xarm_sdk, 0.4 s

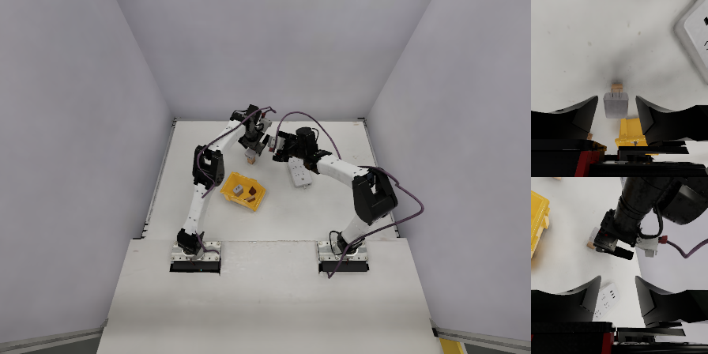R 421 -45 190, 56 71 -43, 75 -22 62, 71. L 480 79 87, 29 -21 -93, -58 -81 1, 80. Camera -184 18 974, 49 0 -87, 0 -100 0
right.set_servo_cartesian([420.6, -44.5, 190.3, 124.6, -41.2, 117.5])
right.set_gripper_position(652)
left.set_servo_cartesian([479.6, 78.9, 86.7, 179.7, -21.0, -35.6])
left.set_gripper_position(735)

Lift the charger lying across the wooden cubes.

right.set_gripper_position(646)
left.set_servo_cartesian([479.5, 79.4, 85.2, 179.8, -20.9, -35.4])
left.set_gripper_position(694)
